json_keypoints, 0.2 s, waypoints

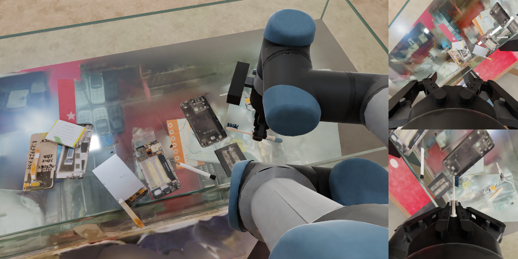R 230 -235 66, -3 2 -100, 87 -50 -4, 8. L 329 299 309, -1 1 -100, -67 -74 0, 85. Camera -125 1 701, 53 -13 -84, -24 -97 0
{"right": {"points": [233.8, -237.4, 185.6, 217.9, -227.8, 66.2, 242.2, -241.7, 65.2]}, "left": {"points": [330.0, 298.8, 428.9, 293.6, 260.5, 309.1, 363.7, 338.5, 308.7]}}

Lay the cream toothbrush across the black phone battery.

{"right": {"points": [206.6, -195.7, 171.0, 192.9, -186.1, 51.7, 209.2, -197.6, 50.6]}, "left": {"points": [330.0, 298.8, 428.8, 293.6, 260.5, 309.0, 363.7, 338.5, 308.6]}}
